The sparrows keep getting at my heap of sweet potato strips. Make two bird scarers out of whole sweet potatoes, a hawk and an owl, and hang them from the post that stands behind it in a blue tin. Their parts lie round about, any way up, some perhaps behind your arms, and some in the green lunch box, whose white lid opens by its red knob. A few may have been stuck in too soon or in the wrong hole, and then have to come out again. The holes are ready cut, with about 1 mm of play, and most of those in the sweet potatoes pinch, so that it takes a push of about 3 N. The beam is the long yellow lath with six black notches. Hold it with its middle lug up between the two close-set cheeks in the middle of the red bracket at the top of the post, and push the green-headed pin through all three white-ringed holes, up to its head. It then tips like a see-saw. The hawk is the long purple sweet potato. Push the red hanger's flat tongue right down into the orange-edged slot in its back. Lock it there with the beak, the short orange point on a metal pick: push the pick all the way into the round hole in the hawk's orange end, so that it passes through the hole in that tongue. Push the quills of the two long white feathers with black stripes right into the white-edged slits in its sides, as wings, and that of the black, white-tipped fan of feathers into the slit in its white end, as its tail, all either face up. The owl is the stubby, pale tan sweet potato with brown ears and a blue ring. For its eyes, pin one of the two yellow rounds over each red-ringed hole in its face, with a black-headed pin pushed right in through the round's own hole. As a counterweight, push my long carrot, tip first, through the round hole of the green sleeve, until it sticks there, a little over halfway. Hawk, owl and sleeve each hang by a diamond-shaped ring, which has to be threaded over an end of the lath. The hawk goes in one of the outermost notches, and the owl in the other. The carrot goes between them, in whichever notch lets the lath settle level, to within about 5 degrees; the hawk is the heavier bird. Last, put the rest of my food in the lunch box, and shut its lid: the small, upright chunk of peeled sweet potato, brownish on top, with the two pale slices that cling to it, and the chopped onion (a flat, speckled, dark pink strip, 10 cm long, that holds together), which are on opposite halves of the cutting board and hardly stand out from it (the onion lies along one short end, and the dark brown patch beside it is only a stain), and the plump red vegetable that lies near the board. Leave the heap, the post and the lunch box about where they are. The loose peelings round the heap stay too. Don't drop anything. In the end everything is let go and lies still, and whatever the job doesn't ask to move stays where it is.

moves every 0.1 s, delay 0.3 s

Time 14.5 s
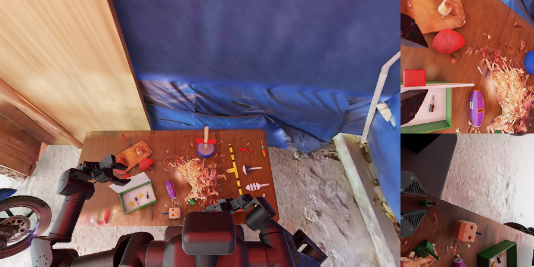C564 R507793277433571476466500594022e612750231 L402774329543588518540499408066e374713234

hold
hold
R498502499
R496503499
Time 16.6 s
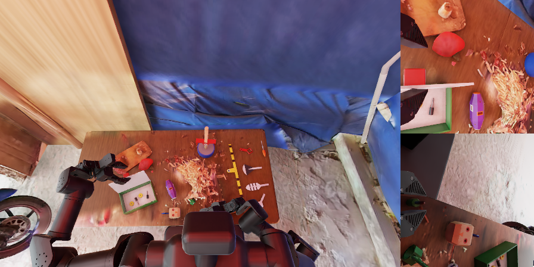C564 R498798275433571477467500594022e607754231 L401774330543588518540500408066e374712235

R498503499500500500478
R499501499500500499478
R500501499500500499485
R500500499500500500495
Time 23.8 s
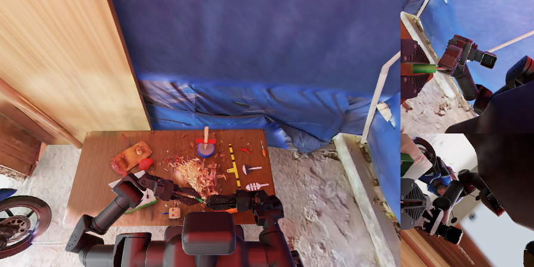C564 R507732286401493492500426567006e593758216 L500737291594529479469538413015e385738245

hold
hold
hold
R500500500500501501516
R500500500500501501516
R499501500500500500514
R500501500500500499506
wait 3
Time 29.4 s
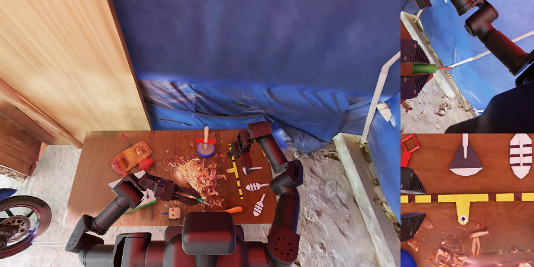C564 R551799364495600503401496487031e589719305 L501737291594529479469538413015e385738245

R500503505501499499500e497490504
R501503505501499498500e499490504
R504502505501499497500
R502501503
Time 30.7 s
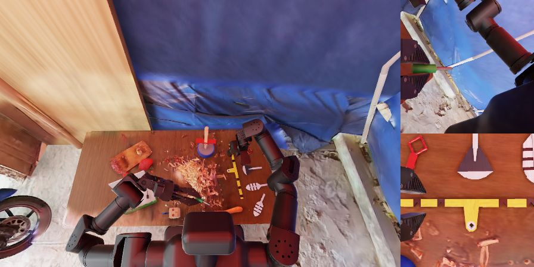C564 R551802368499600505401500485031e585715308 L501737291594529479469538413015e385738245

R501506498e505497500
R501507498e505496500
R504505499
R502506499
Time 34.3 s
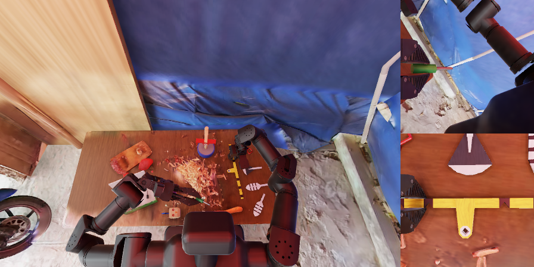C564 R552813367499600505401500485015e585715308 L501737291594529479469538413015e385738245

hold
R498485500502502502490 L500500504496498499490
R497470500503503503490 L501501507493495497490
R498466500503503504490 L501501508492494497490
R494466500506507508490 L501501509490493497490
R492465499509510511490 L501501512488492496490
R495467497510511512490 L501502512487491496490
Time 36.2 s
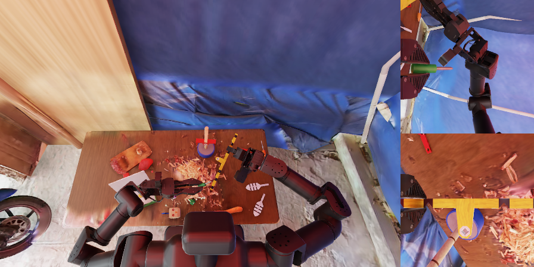C564 R542773367469577556417449523015e628715274 L503739307599507510511481402015e388742234

R491492494509511511490 L502501511488491495490
R490495493509511512490 L502501511488492495490
R488497492508510512490 L501501511488492496490
R488499492508510512490 L501501511488491496490
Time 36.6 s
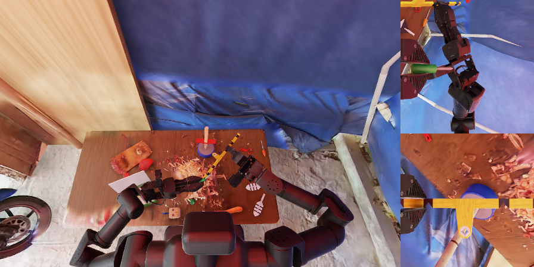C564 R539767367470562572431434528015e629718267 L504740312597505522522463410015e390744231

R489498493508511512490e483538490 L501501511488491495490e512511492
R489501492507510512490e480538489 L502501510487492495490
R491501494507509511490 L501500511487492496490
R492502496506509509490 L501500512488492496490
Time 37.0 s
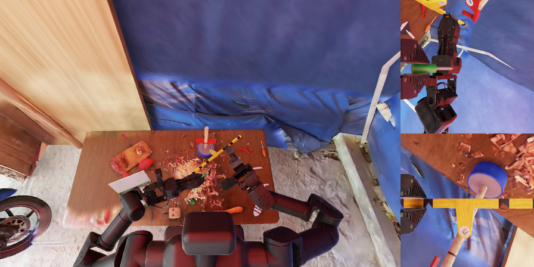C564 R536763366474545585447420527015e626728265 L505741317594504533530446422015e393747228

R492504496506508509490 L501500512489491495490
R491506496506508509490 L502500511488491495490
R493508496506509509490 L502500510488492495490
R491510496507510511490 L502500511488492495490
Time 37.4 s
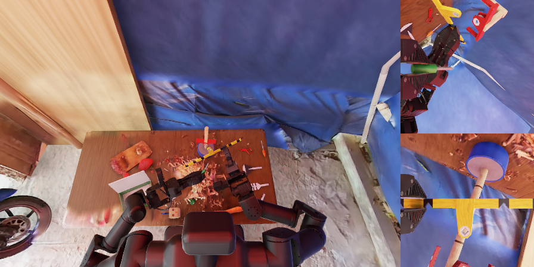C564 R533762365481531593463410523015e617741262 L505742322590507544536431438015e397751226

R491513496508510511490 L502500512488491495490
R489515495508511511490 L502499511489492495490
R490514495509511511490 L502498511489492495490
R490512495507510510490 L502498512488491496490e522514500
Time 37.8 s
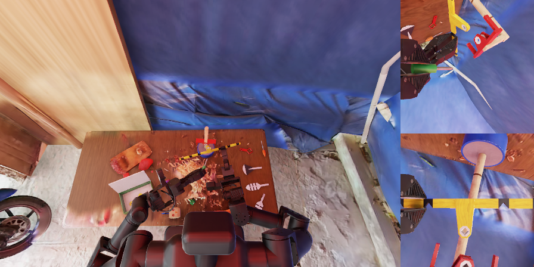C564 R531763364491518598478404515015e605753258 L506743326584511554538418457015e402755224

R494511497505508508490 L503498511488491495490e524515501
R496504499505506506490e472512483 L503497512489492494490
R498502499503505505490e478509484 L503499513488492495490
R500498499501503503490 L502498514492494497490
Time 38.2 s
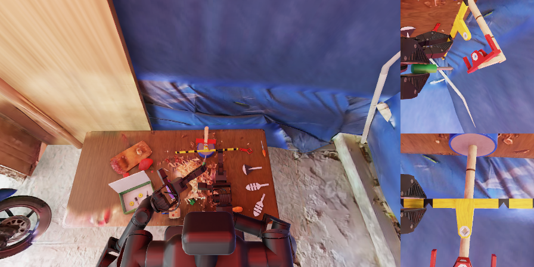C564 R528767363503505600494400505015e589763253 L506744331577518561539411477015e409760224

R500494500 L502495513497497498490
R501492500501501501490 L501498512
R500492500 L501498510499499499490
R499493500 L500499508498499499490
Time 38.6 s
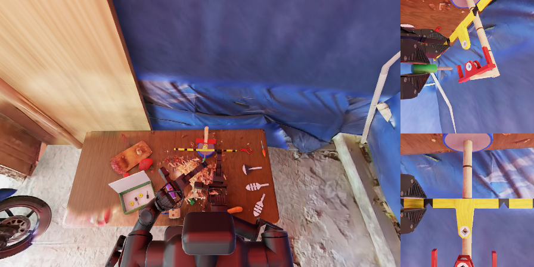C564 R527768362508502600499400502015e581766249 L507745336572523566536407494015e417764226

R499493500e495502496 L500498508
R498493500e495502495 L500499508499499499490
R500495500501501501490 L500499509499499499490
R500496500 L500499506
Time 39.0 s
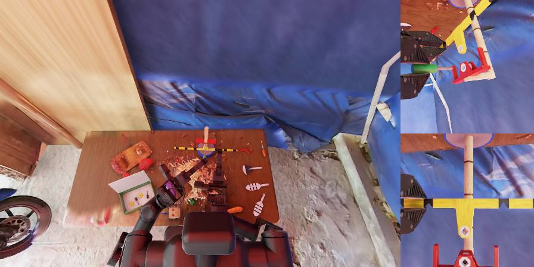C564 R527766362509501600500400501015e581766249 L507744339571524566535406496015e419765229

R500498500 L500499503
hold
hold
hold
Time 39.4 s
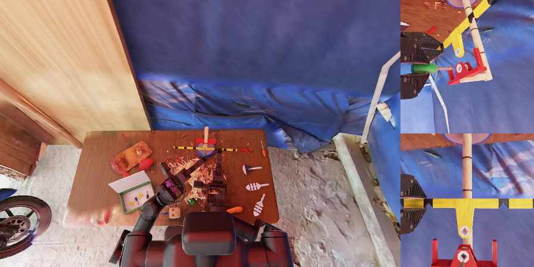C564 R527764362509500600501400500015e579766248 L507744341571524566535406498015e420766231

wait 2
R501496500
R501494501500501499490
R501492501
R500493500
R499494500
R499496500
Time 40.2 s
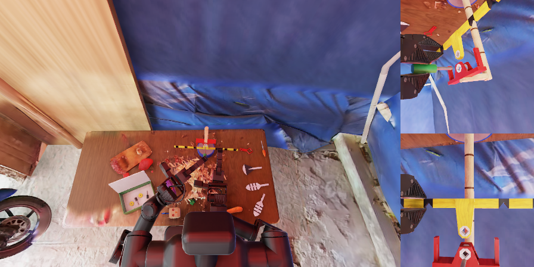C564 R528762363511500599500400500015e579766248 L507744342571524567534406498015e420766231

R498496500
R498497499
R499496499
R499496500
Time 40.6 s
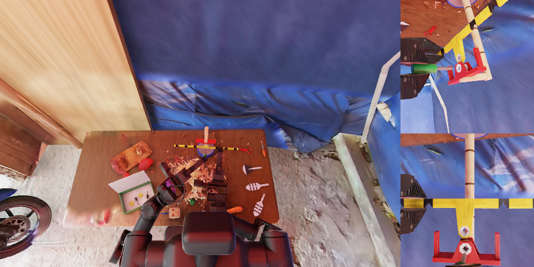C564 R528761363511500599500400500015e579766249 L507744342571524567534406498015e420766231

R499495500e498501497
R499495500e498501496
R500495500
R500494500
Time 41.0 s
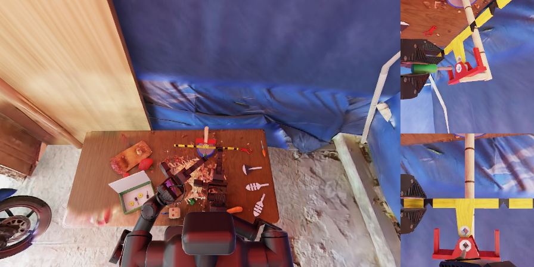C564 R527759363511500599500400500015e579766249 L507744342571524567534406498015e420766231

R499494500
R499493500
R499492500
R499494501
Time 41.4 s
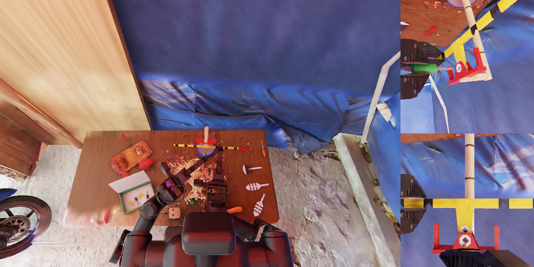C564 R527757362511500599500400500015e579766248 L507744342571524567534406498015e420766231

R499495501
R500496500
R500496500
hold
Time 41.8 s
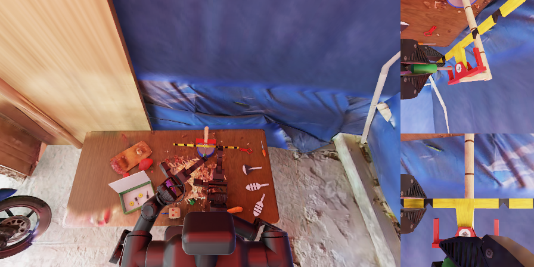C564 R527755362511500599500400500015e579766249 L507744342571524567534406498015e420766231

hold
hold
L500500503
L500500506499500500490
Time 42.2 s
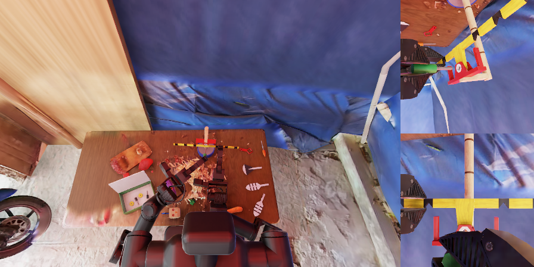C564 R527754362511500599500400500015e579766249 L507744342571524567534406498015e420766231

L501500507
L501500507499500500490
L500500505
L500500504
L500500503
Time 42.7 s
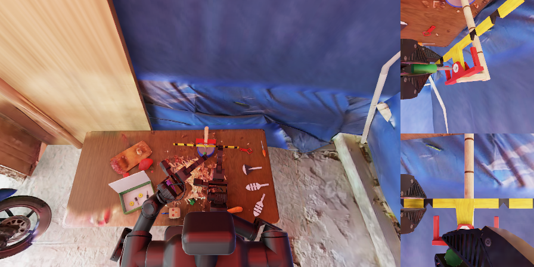C564 R527754363511500599500400500015e579766249 L508744344571525566534406499015e421767233

L500501503
L500501504
L500500505
L501500506
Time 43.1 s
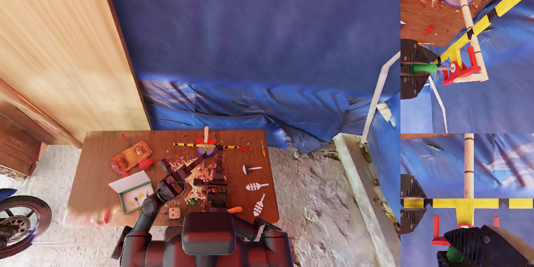C564 R527754363511500599500400500015e579766249 L508744346571525566534406499015e421767235

L500500506
L500500506
L500500507
L500500506
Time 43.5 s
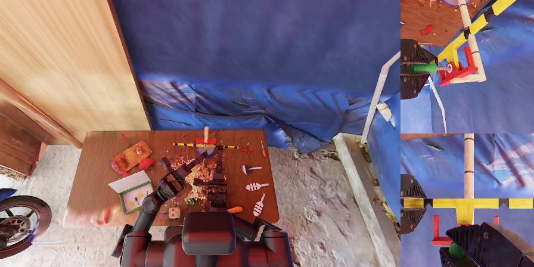C564 R527754363511500599500400500015e579766249 L508744348571525566534406499015e421767237

L500500506
L500500507
L500500506
L500500506
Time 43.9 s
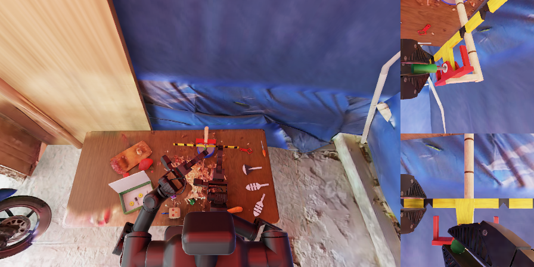C564 R527754363511500599500400500015e579766249 L508744350571525566534406499015e422767240

L500500507
L500500506
L499500504
L499500504
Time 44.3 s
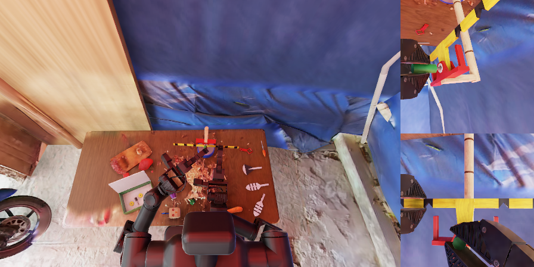C564 R527754363511500599500400500015e579766249 L508744353571525566534406499015e422767242

L500500504
L500500504
L500500503
L499500502
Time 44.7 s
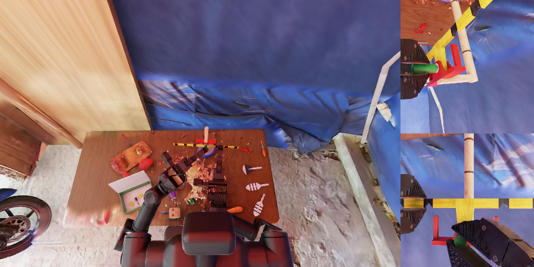C564 R527754363511500599500400500015e579766249 L508744354571525566534406499015e423767244

hold
hold
hold
hold
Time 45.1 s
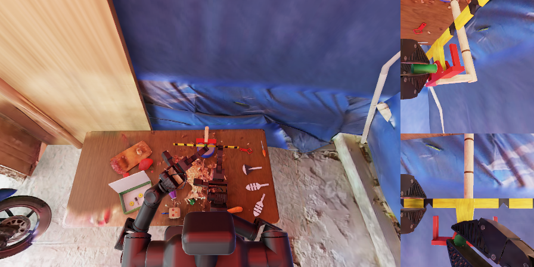C564 R527754363511500599500400500015e579766249 L509744355571525566534406499015e423767245

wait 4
L500500500
hold
R500500500501500500518 L500500500500500500518
R500500500501500500518 L500500500500500500518
R500502500500500500516 L500500500500500500516
R499503500499500500507 L502499499500500500507
R499503500 L502499499
L502499498
L502499498
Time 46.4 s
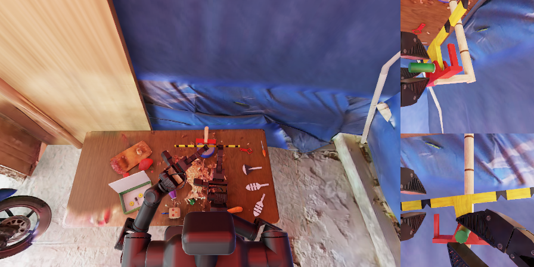C564 R527754363511499599500400499030e579766249 L508744356570525566534406499031e423767245

L502499498
R498501485 L493498489
R497501470 L483496480500502501500
R495504466 L481497479
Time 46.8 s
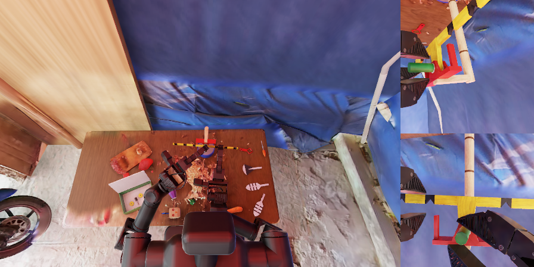C564 R527754363511499599500400499031e579766249 L508744356570525567534406499032e422767244

R497505481 L478503480500504505500
R499503494 L475509478499508507500
L474510484499507508500
L474513486499507509500
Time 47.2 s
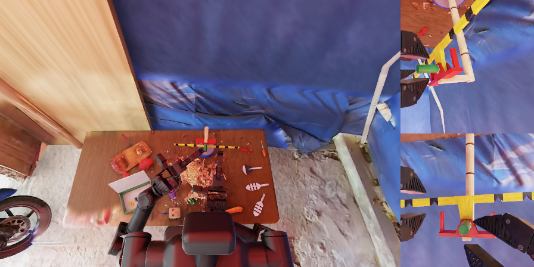C564 R526754354511499599500400499031e579766244 L502743350571526565536407499032e416764240

Re498501494 L474517483499509510500
Re498501494 L474517485499508509500
L474517485499509509500
L472518483498510510500
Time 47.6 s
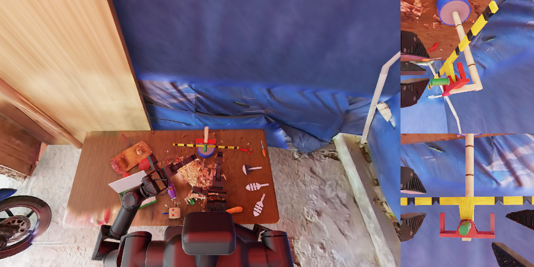C564 R526754353511499599500400499031e579767243 L491747343575535556546411494032e402756238

L473517486498508510500
L474516485499508510500
L473517483499510510500
L474516485498508509500
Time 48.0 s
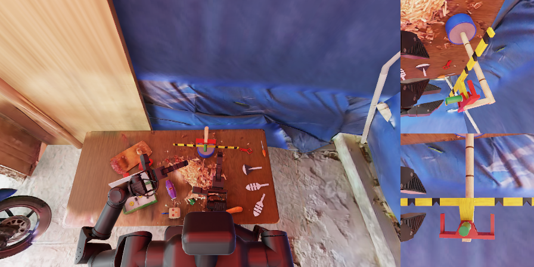C564 R526754353511499599500400499031e579767242 L480753338576546546556418488032e390745237

L474517486498508509500
L473518483499510510500
L474516485499508510500
L474515485498508509500
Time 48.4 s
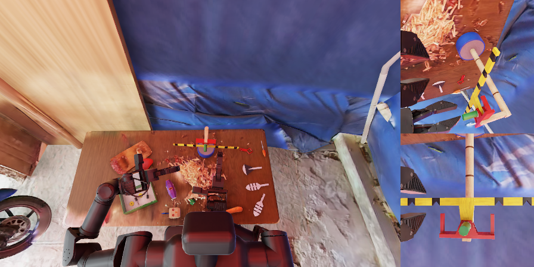C564 R526754353511499599500400499031e579767241 L470759332574556537565426481032e384736238

L473517483498510510500
L474515486499509509500
L475513486499509509500
L473515484499509510500e491480501
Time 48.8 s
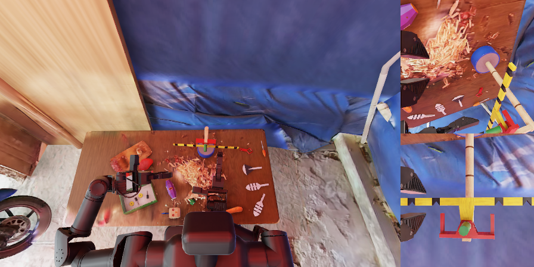C564 R526754353511499599500400499031e579767241 L459766326570566527572436473032e380730239

L475513486499508509500e490477499
L476515483498509509500
L475518480498510510500
L478513484499509509500e495485497
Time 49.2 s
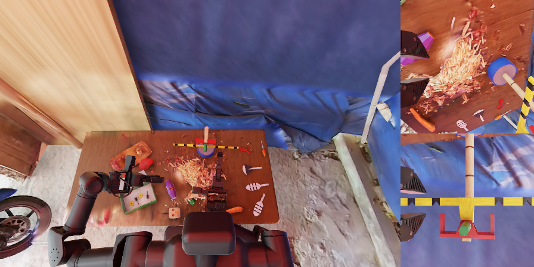C564 R526754353511499599500400499031e579767241 L447771322563575518576446464032e378725240

L479512484499509508500e493477495
L474517480498510510500
L477517481498509509500
L478516481498510509500
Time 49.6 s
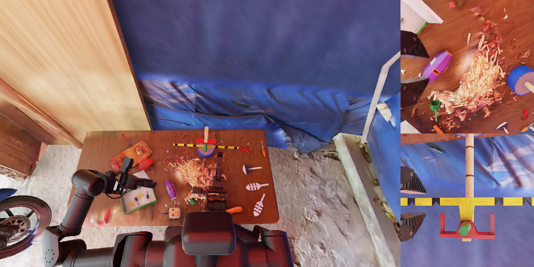C564 R526754353511499599500400499031e579767241 L436777316554583511577455455032e376720240

L476517480498511510500e496483493
L479516480498509509500e497485493
L477517480497509509500
L474518479497510510500
